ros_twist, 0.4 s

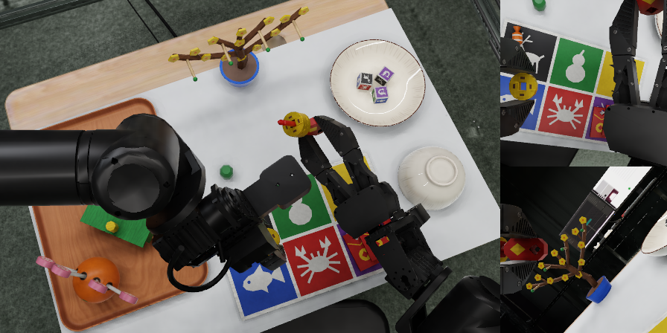R 404 -63 166, 87 50 0, -38 66 -64, 28. L 239 12 125, 6 -25 -97, -86 -51 8, 35. Camera 150 39 877, 26 0 -96, -1 -100 0

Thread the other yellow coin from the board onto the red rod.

right_twist: {linear: {x: 0.000, y: 0.000, z: 0.000}, angular: {x: 0.00, y: 0.00, z: 0.00}}
right_gripper: {position: 0.000}
left_twist: {linear: {x: 0.169, y: 0.012, z: 0.166}, angular: {x: -0.52, y: -0.15, z: 0.05}}
left_gripper: {position: 0.000}
